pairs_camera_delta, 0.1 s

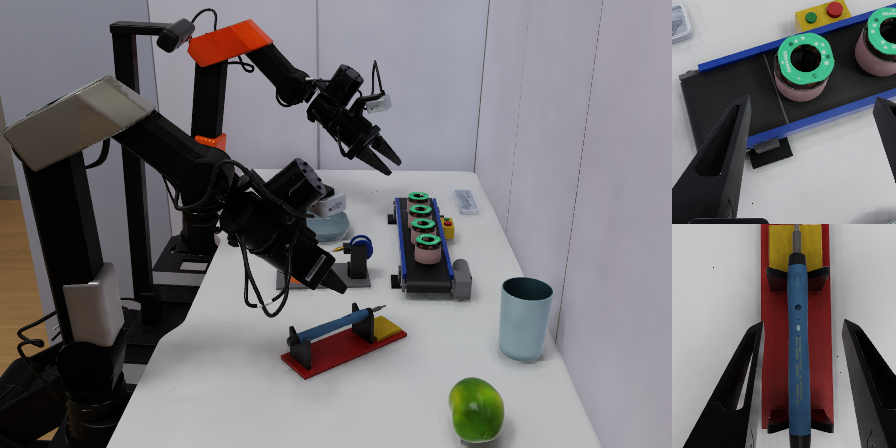R -5 82 965, 58 48 65, 58 31 -75, 39. L 112 -118 1387, 76 65 -5, -37 37 -85, 63. Camera 573, 0 -92 -40

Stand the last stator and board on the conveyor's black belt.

done
